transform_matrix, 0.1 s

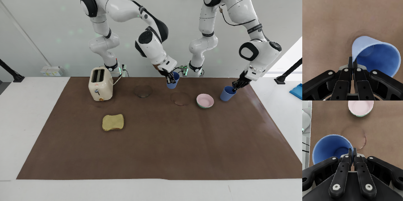R 427 114 214, -9 50 -86, 99 -2 -11, 5. L 396 575 96, 2 -8 -100, 21 -97 8, 3. Camera 993 -35 790, -59 1 -81, 0 100 1
right matrix: 0.077 0.993 -0.088 0.427 0.863 -0.022 0.504 0.114 0.499 -0.115 -0.859 0.214; gripper: 0.005
left matrix: 0.977 0.213 0.018 0.396 0.214 -0.973 -0.082 0.575 0.000 0.084 -0.996 0.096; gripper: 0.003

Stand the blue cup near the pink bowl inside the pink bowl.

right gripper: 0.000
left matrix: 0.933 0.358 0.032 0.399 0.359 -0.929 -0.085 0.542 -0.001 0.091 -0.996 0.155; gripper: 0.000
